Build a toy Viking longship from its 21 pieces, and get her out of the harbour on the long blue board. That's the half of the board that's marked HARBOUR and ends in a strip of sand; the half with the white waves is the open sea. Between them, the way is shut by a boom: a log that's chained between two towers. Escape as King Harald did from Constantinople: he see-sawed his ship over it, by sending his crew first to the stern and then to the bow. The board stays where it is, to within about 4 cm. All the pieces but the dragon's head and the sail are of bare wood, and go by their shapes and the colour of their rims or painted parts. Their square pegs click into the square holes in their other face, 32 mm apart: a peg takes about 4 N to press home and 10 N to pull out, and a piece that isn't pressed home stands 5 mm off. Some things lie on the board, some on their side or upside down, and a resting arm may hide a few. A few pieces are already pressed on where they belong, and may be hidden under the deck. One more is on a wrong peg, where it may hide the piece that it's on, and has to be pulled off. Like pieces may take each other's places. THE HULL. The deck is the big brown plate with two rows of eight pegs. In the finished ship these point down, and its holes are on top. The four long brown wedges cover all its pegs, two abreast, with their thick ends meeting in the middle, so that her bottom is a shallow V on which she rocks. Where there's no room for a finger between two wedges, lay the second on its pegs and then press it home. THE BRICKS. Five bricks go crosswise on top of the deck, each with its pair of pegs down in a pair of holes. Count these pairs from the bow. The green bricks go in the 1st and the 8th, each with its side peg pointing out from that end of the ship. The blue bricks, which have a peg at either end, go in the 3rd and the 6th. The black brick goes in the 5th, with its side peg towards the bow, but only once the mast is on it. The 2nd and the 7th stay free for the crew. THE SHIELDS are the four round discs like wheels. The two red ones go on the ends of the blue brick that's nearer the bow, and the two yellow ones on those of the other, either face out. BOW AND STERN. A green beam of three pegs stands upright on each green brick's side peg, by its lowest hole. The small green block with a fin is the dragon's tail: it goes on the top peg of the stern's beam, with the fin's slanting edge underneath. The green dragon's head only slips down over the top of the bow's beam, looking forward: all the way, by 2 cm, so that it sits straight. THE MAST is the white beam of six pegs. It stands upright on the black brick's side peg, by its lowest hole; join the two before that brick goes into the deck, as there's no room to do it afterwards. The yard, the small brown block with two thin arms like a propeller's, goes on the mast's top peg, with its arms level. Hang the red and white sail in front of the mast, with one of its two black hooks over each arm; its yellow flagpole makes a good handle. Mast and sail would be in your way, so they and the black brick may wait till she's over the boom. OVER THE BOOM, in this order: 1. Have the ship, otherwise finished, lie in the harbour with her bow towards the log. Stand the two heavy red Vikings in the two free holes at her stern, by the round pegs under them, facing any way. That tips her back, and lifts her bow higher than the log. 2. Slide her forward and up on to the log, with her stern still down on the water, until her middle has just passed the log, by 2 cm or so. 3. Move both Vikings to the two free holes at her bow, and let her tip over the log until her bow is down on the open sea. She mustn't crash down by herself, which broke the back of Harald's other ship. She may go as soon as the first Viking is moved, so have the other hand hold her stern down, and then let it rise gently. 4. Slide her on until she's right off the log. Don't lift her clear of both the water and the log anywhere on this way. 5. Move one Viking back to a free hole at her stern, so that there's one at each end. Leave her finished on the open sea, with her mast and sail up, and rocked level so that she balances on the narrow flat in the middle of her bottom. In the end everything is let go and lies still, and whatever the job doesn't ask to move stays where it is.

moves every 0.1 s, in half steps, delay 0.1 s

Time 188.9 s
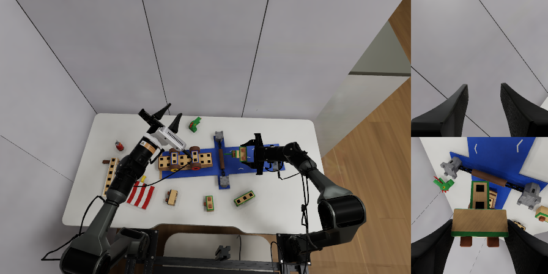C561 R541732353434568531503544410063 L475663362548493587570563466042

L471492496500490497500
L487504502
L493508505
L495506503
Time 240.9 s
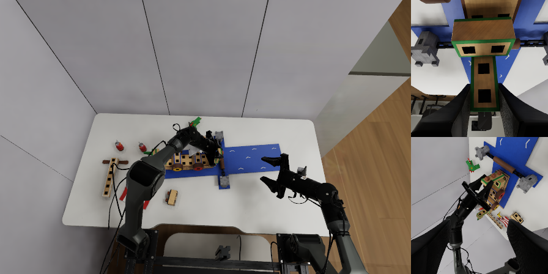C561 R553707328433549556502576435074 L519748362559580502493502600031

L494508513
L494508513
L494508513
L495508512
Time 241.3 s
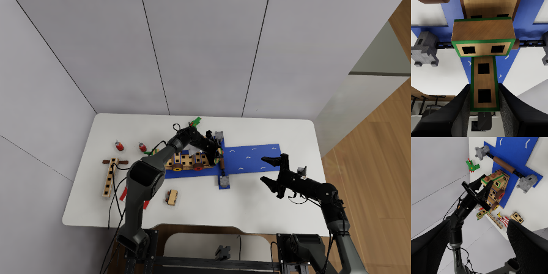C561 R553707328433549556502576435074 L519748362559581503493501600031

L495508509
L496506504
L497506503
L497506503
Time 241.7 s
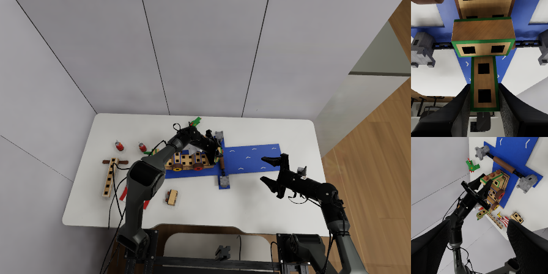C561 R553707328433549556502576435074 L519748363559581504492500600031

L499506501
L497504500
L497504500
L499504501
L501502501
L497500503
L492498503
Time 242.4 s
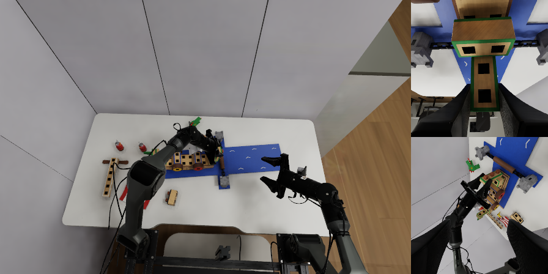C561 R553707328433549556502576435074 L519748364559581505492500600031

L492498503
L493498502
L490498502
L489498503
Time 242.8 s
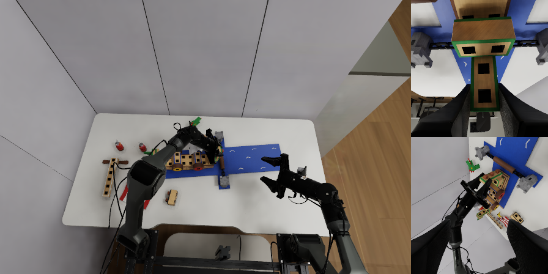C561 R553707328433549556502576435074 L519748364559581505492499600031

L490498502
L492500500
L493500499
L494502498
L494502498
L494502498
L494502498
L494502498
L494502498
L494502498
L494502498
L494502498
L496500496
L494500495
L491498495
L486496495
L486496495
L487496494
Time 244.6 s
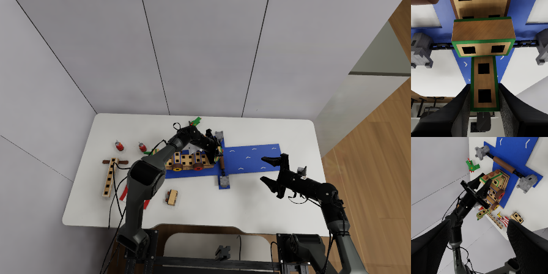C561 R553707328433549556502576435074 L519748364558581505493499600031

L490496496
L496492499
L496494499
L499494499
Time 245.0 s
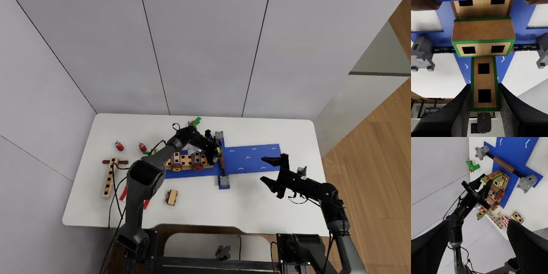C561 R553707328433549556502576435074 L518749363558581504493500600031

L497494500
L497494500
L497494500
L497494500
L497494500
L497496500
L497496500
L497496500
L499496499
L500496500
L500496500
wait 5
L495524493496502504490
L491550486491502508490
L480568480488504511490
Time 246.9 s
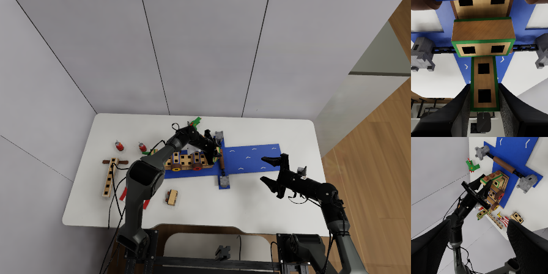C561 R553707328433549556502576435074 L517749363558581504493500600031

L471584472484504515490
L468588469483504517490
L467590468483504517490
L468586469483504517490
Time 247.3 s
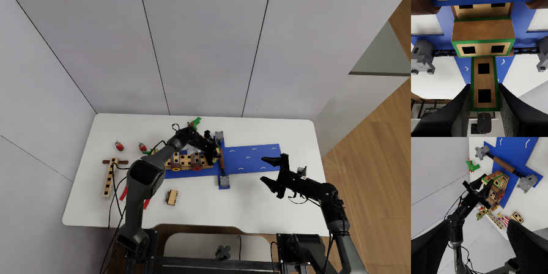C561 R553707328433549556502576435074 L517751363558582504493500600031

L470580471484502515490
L486540485492500506490
L501500501499498499490
L503496503500498497490
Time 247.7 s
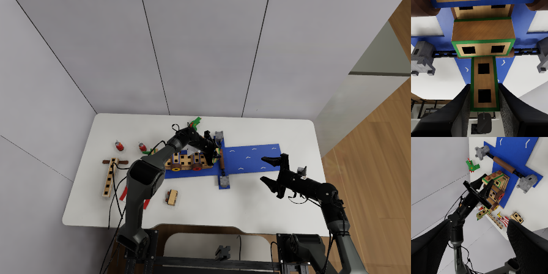C561 R553707328433549556502576435074 L517751363558582504493500600031

L504494504500498497490
L503496503
L503498503
L503498503
L503498503
L503498503
L503498503
L503498503
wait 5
L500496500500500497490
L496492499501500493490
L491486498502500489490
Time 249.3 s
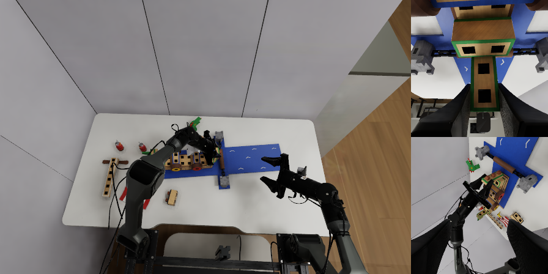C561 R553707328433549556502576435074 L516750364559581504492500600031

L487482494502502486490
L485482492502504486490
L487482491502504486490
L488486492502504489490
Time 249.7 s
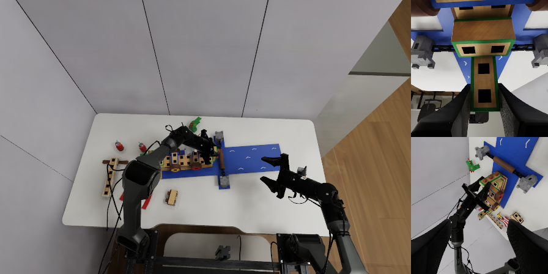C561 R553707328433549556502576435074 L514748364565576505491501600031

L491490492502504489490
L494494492502502494490
L497498492
L498500493500502500514
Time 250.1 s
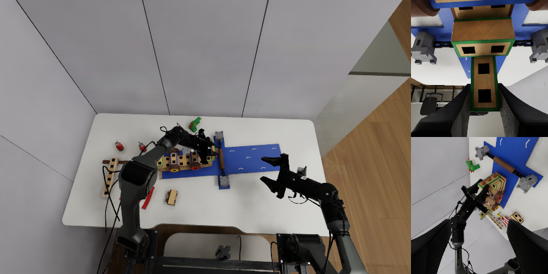C561 R553707328433549556502576435074 L513745364569572506491500600031

L500502494500502500512
L501502493501502501508
L504502493
L504500496
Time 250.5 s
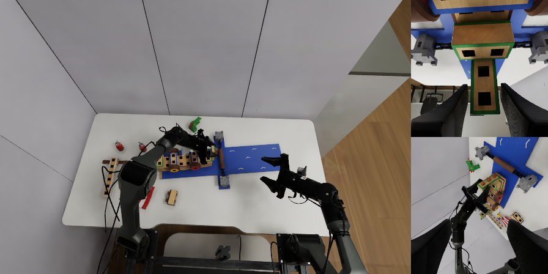C561 R553707328433549556502576435074 L512746364569572506492500600041

L504496498
L486478498
L469460496
L446448527503488497500
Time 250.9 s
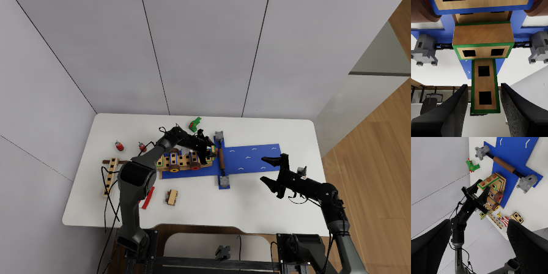C561 R553707328433549556502576435074 L511745364569572506492499600041

L430446558504474496500
L422466602505454494500
L421480636508440494500
L416514648507434495500
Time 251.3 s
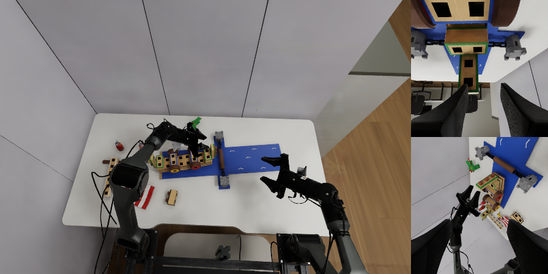C561 R553707328433549556502576435074 L501738373568571518477497597041

L415544647501432493500
L413574628494438495500
L413588613491442495500
L441582590493456496500
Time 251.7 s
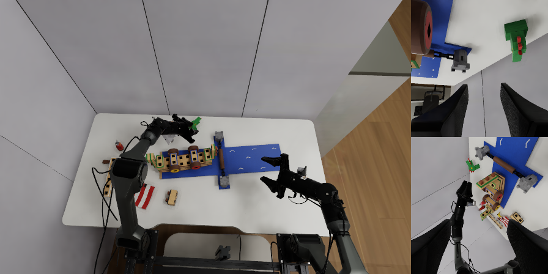C561 R553707328433549556502576435074 L486746395558570541444497583041

L469572571496468499500
L488540546499482499500
L500514524500492497500
L505500512
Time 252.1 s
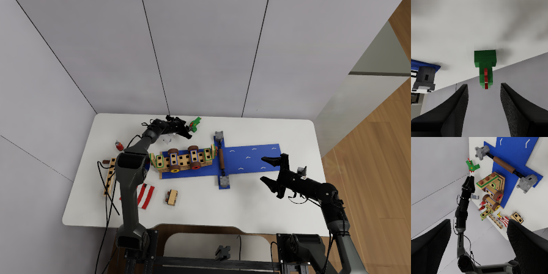C561 R553707328433549556502576435074 L479758405550572548431499573041

L506496508
L506498508
L505498507
L504498504
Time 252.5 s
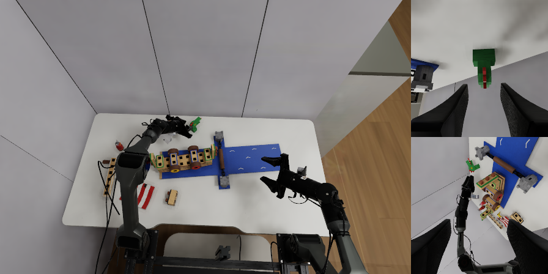C561 R553707328433549556502576435074 L479758406550571549431499572041

L504500501
hold
hold
hold
